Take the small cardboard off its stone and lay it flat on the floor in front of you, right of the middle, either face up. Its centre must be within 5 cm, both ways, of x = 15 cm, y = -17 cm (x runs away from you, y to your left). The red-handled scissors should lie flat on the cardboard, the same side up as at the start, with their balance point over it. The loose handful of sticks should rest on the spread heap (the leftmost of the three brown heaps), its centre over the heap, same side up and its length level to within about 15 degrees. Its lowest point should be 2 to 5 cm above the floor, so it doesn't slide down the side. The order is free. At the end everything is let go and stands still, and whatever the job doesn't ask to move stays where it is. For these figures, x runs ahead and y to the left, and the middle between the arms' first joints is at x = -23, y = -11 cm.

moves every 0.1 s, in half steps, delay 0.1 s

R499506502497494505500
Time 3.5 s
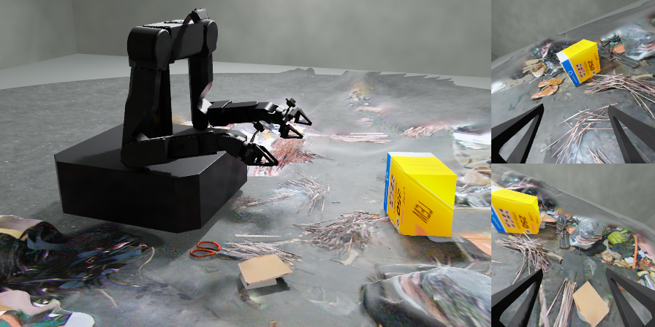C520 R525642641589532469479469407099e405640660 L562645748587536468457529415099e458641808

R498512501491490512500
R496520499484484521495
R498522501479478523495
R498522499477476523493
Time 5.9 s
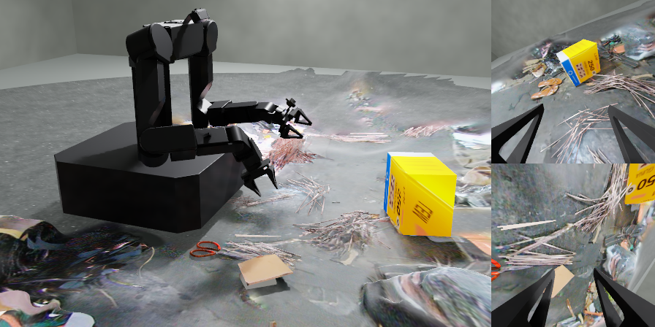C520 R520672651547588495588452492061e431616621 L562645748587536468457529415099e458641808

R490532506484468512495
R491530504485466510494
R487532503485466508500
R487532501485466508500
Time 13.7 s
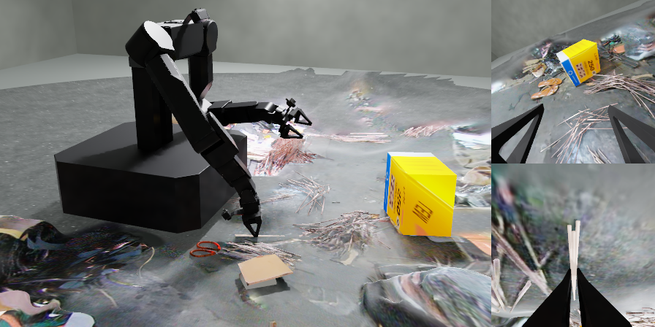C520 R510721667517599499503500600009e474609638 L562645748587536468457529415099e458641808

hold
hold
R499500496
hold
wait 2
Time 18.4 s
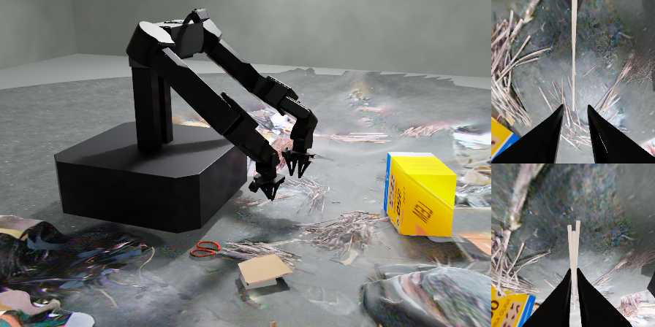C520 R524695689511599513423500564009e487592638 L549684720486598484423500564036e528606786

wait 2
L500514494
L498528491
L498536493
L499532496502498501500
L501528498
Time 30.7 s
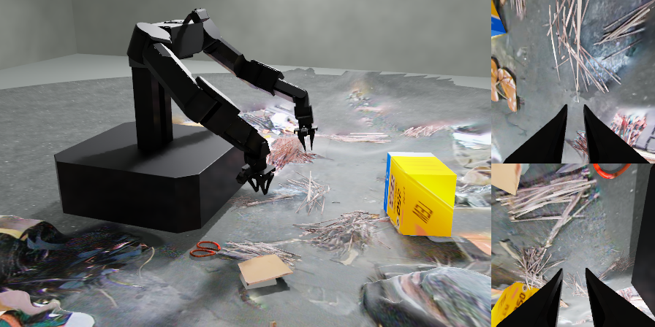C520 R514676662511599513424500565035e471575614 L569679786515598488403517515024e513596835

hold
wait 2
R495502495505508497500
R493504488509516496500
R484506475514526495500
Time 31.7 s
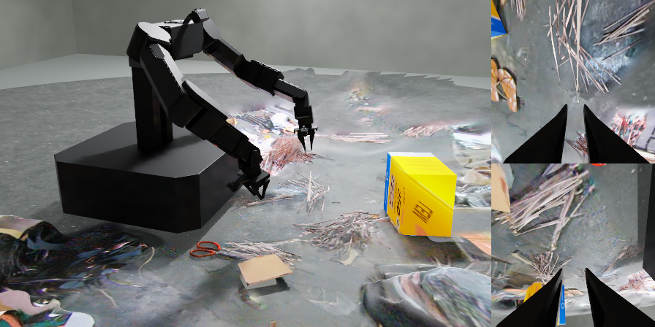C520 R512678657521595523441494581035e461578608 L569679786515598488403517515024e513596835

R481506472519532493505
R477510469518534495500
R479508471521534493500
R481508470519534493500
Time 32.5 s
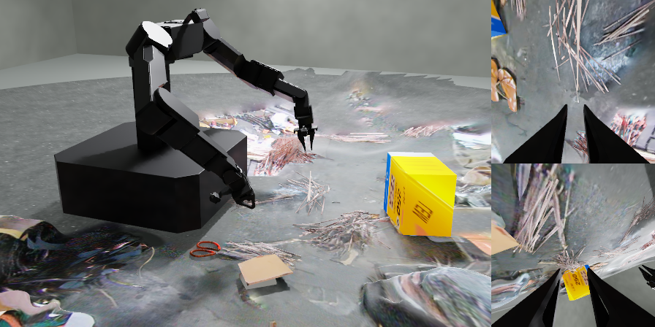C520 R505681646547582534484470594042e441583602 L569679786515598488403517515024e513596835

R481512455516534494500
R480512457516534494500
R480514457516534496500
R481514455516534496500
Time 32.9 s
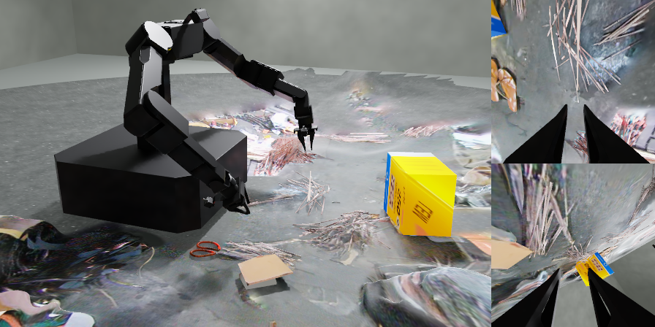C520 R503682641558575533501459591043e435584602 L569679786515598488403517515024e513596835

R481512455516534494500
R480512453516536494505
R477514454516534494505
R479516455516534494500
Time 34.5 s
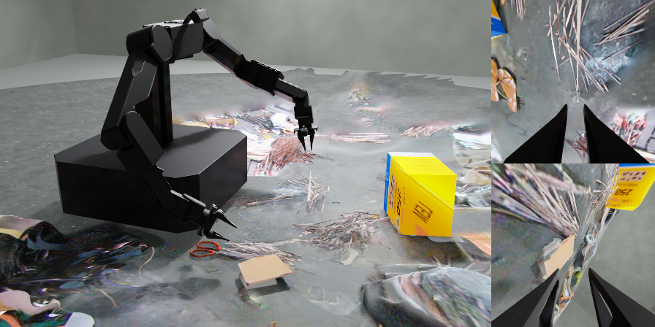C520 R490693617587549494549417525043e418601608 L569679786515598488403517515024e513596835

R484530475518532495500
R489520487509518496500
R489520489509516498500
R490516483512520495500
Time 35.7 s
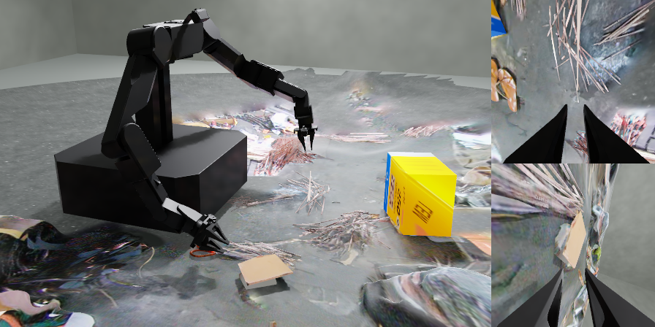C520 R486701609584546471544411487034e415611615 L569679786515598488403517515024e513596835

R497504497
R498504499
R498504499
R498504499
R498504499
R498504501
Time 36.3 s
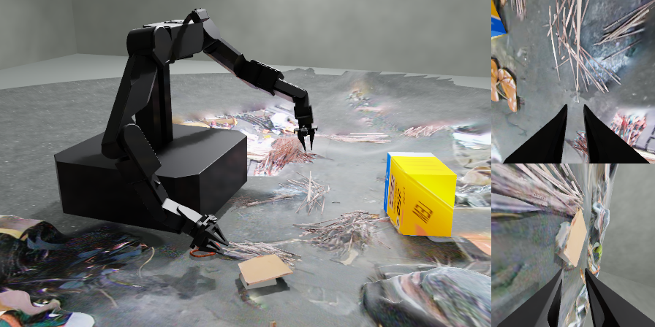C520 R485701608584546470543411485034e414612616 L569679786515598488403517515024e513596835

hold
hold
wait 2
R512510495
R525522492
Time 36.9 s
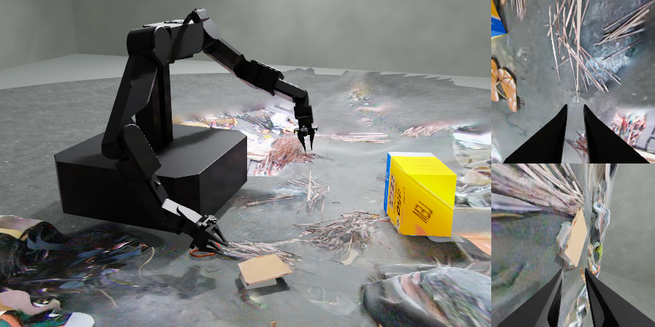C520 R485702609584546470543411484034e415613617 L569679786515598488403517515024e513596835

R541532486
R551530481
R544520475
R532516473
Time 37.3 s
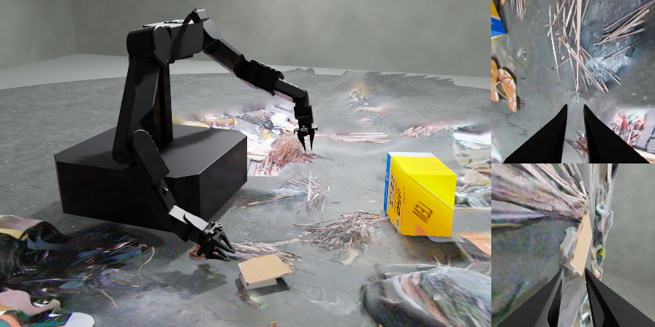C520 R491709608584546471543411483034e421618622 L569679786515598488403517515024e513596835

R526514474
R527510478
R523504483
R520502487
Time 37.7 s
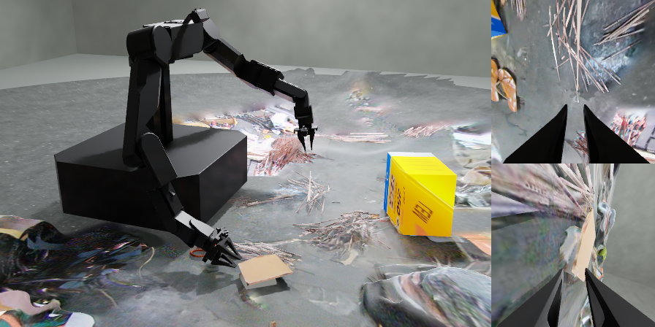C520 R496713606584546470543411484034e426622626 L569679786515598488403517515024e513596835

R518500486
R522500487
R523500490
R523500490
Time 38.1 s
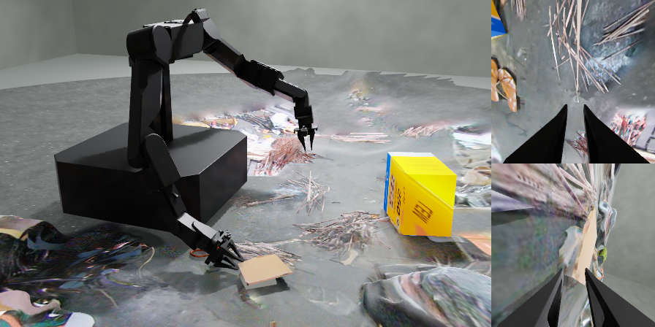C520 R498714605583546470544411484034e429623627 L569679786515598488403517515024e513596835

R517498490
R513494489
R509494490
R510494492
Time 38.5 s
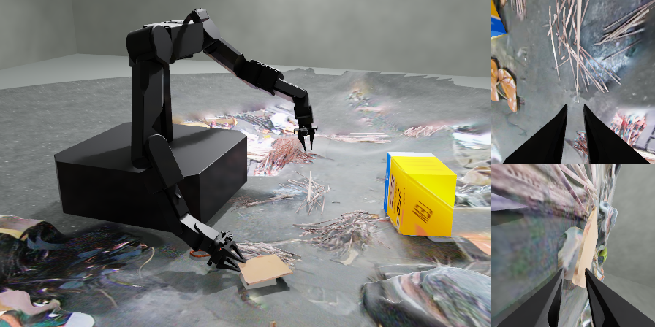C520 R499715604583546470544411484034e431624629 L569679786515598488403517515025e513596835

R510494494
R511492497
R509494498
R504496499
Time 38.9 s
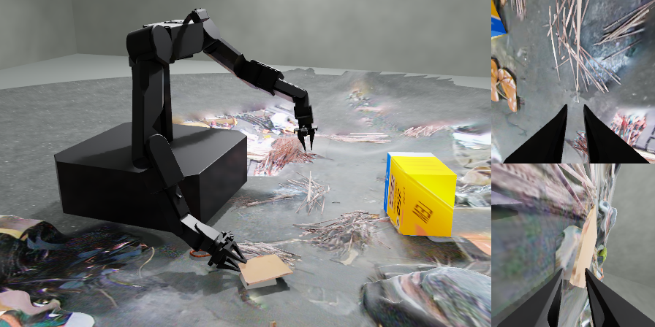C520 R500714603583546470543411485034e431624629 L569679786515598488403517515025e513596835

hold
hold
R502498499500500500467
R502498501500498500467
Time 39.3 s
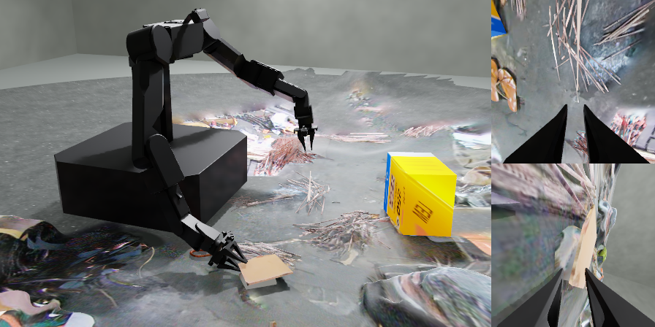C520 R500714603583546470543411485027e431624628 L569679786515598488403517515025e513596835

R502498501500498500482
R499502502500500500488
R501502504500500500488
R498502499500500500488
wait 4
R502490501499500496490
R504478499496500491490
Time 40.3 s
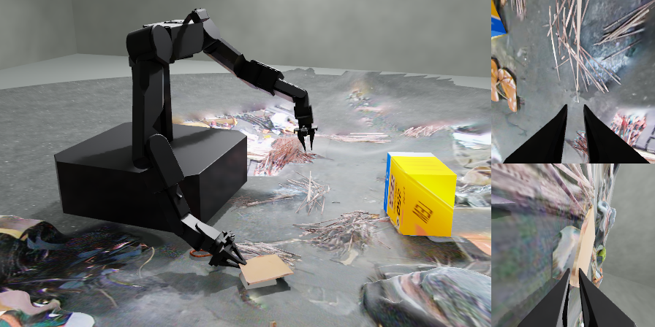C520 R500713603584545470542411485013e431624628 L569679786515598488403517515025e513596835

R507462498493500486490
R509452498495498482490
R505444497495498482493
R499440498494500484500
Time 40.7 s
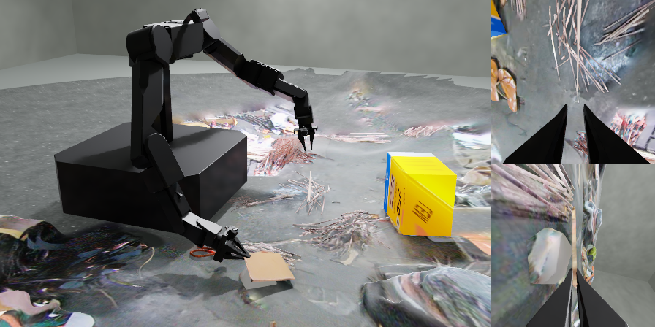C520 R504705602588534468532406489005e430622626 L569679786515598488403517515025e513596835

R498418506496496491500
R499402512499492498500
R506406541502476501496
R512424572501464504496
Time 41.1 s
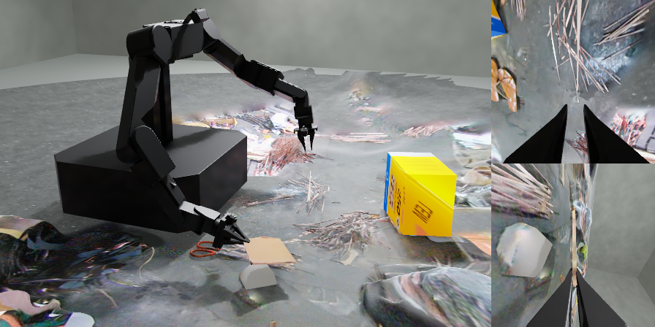C520 R503690601590530469529405493005e423613617 L569679786515598488403517515025e513596835

R517446590500460506496
R522450589501460504496
R517464575500462508496
R511474565498462508496
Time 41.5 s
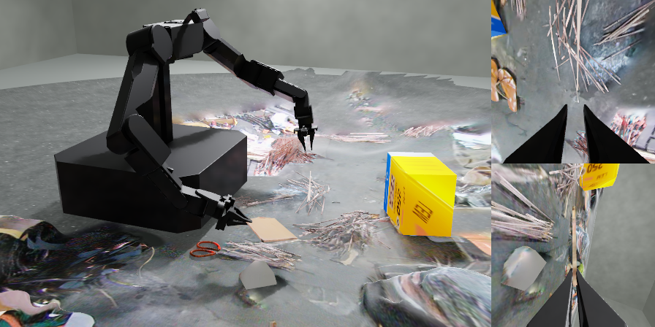C520 R506682617593536493537407503005e420603609 L569679786515598488403517515025e513596835

R511478565496462507496e503478488
R511482567495462509496
R513480568498464508496
R520474563497464505497
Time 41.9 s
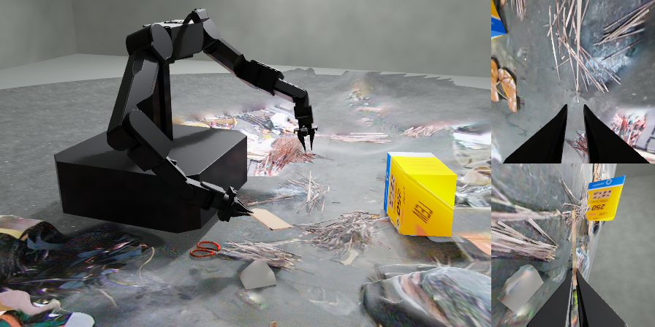C520 R508680633587545520542411517005e423598606 L569679786515598488403517515025e513596835

R514486570498464506497
R511496575498464508496
R509498552498476506496
R516498562501478502497
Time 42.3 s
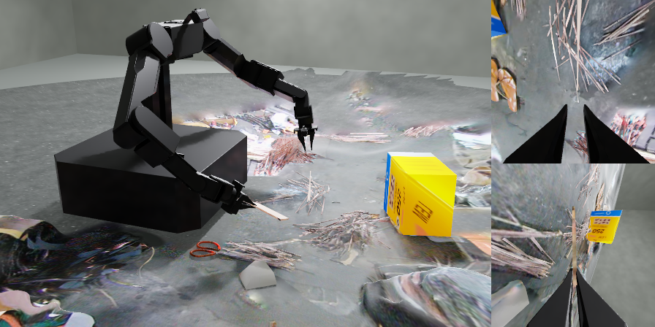C520 R509679643578551536543414529005e427596606 L569679786515598488403517515025e513596835

R511506573499472504497
R511508573499474504497
R515506575501476504497
R513510574499474504497
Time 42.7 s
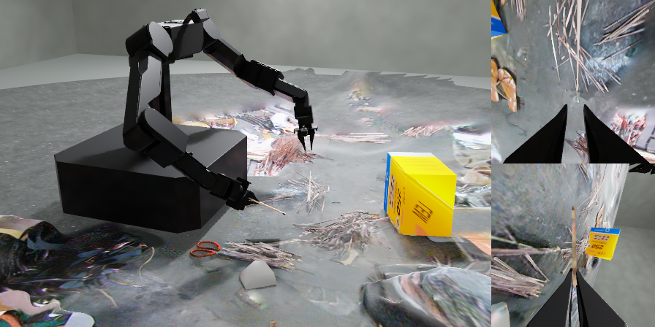C520 R511682655568555548541417537005e433598608 L569679786515598488403517515025e513596835

R515510575499474504497
R513512574498474506497
R512514570497474505497e539522525
R512516561498476506497e536522526
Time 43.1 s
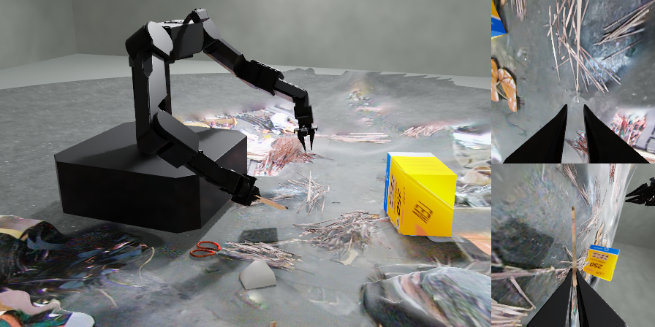C520 R513685672553560561537420547005e442602612 L569679786515598488403517515025e513596835

R513534551501478504496
R513554535497478503496
R511548511495488503496
R500556492495494503508
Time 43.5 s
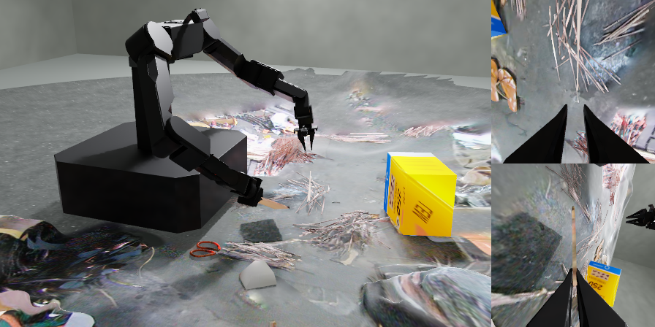C520 R515691681542560568532420551005e449607618 L569679786515598488403517515025e513596835

R493564479496494501500
R491566473495498505500
R479568478497500505514
R478566482
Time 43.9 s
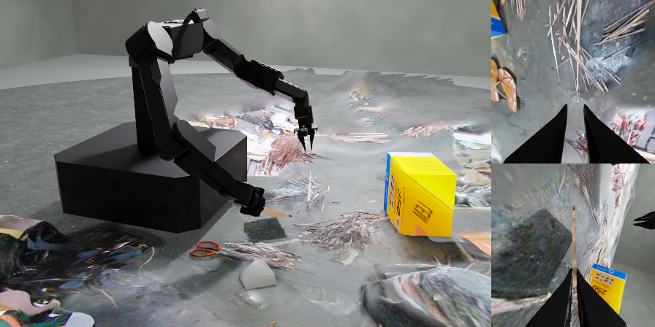C520 R516699678540561569530420553007e452611623 L569679786515598488403517515025e513596835

R476562483497502503496
R482550483497502503493
R488542484
R486548484
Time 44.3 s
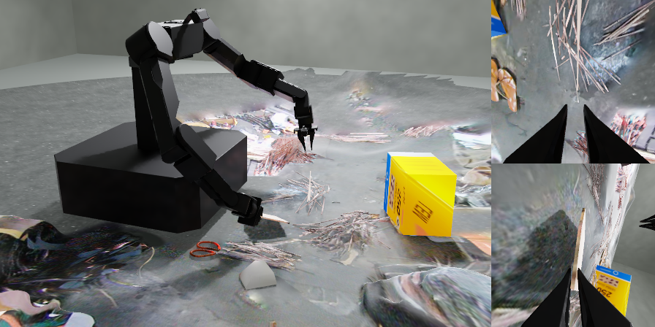C520 R514707676540560569529420553010e453615628 L569679786515598488403517515025e513596835

R484542490
R486534492
R485532494
R485532496
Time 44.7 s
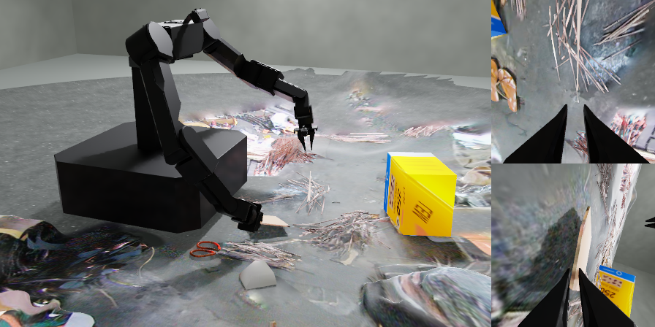C520 R514712674540560569529420553014e455619632 L569679786515598488403517515025e513596835

R484534498
R484532498499502504509
R484532500
R484526500
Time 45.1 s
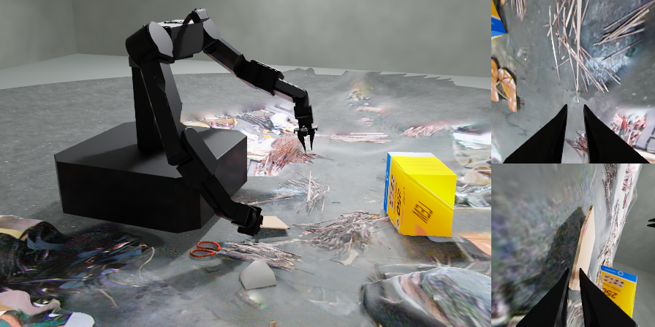C520 R514715673540560569529420553015e456620635 L569679786515598488403517515025e513596835

R485516502
R485512502499500504514
R484512504499500504511
R488508505499500502506
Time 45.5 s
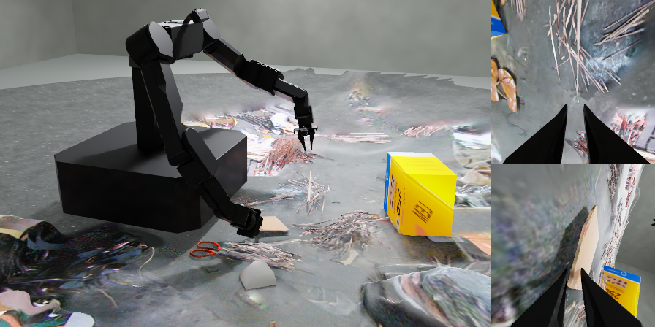C520 R513717673540562568531421553024e456621637 L569679786515598488403517515025e513596835

R491506504
R493504504
R496502501
hold
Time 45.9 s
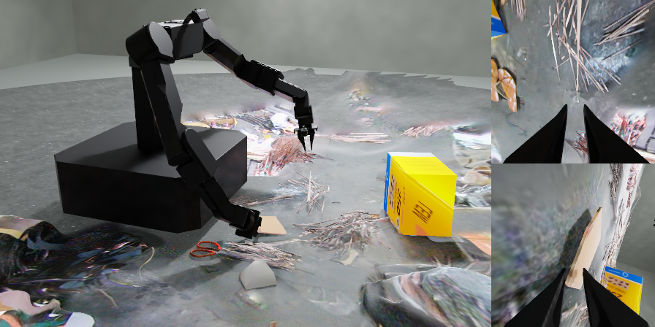C520 R512718673539562568531422553027e456622637 L569679786515598488403517515025e513596835

hold
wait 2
R493498488493500504500
R487496478486500507500
R478478467480496511500
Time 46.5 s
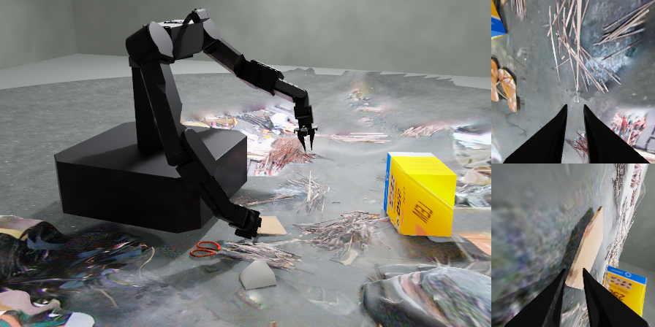C520 R511718673539565565534424556026e455620635 L569679786515598488403517515025e513596835

R475470454474496514500
R481436455472490511505
R491408473475488510505
R496392493478484506511
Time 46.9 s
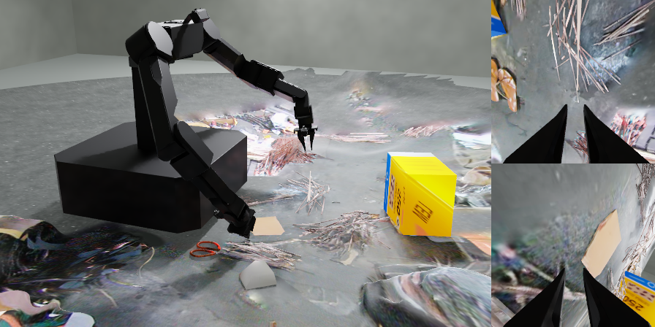C520 R503714661528583549542444571029e452610622 L569679786515598488403517515025e513596835

R488400497478482506509
R468430487475482510519
R457454474473484509516
R449476468474486512526
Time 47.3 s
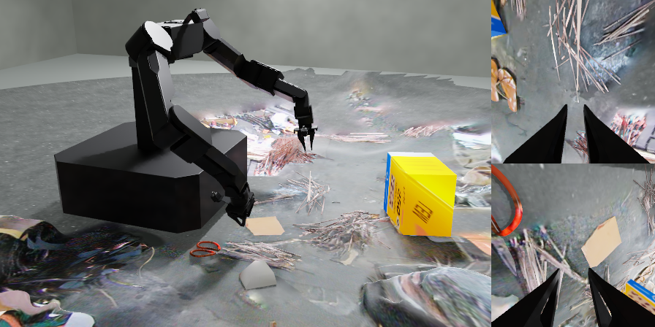C520 R499700655516593532538464585047e451596612 L569679786515598488403517515025e513596835

R446486463474486512518
R467490475484490506510
R469490475484492506518
R466492466479492507518
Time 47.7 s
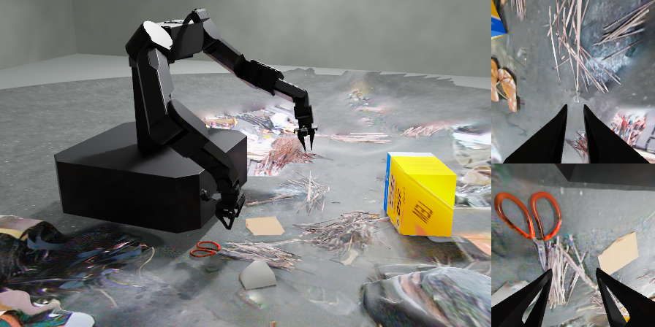C520 R488699649507598516534482592072e450591609 L569679786515598488403517515025e513596835

R469492471484492506510
R474500474488496505506
R481506478493498502505
R485508479494498500500
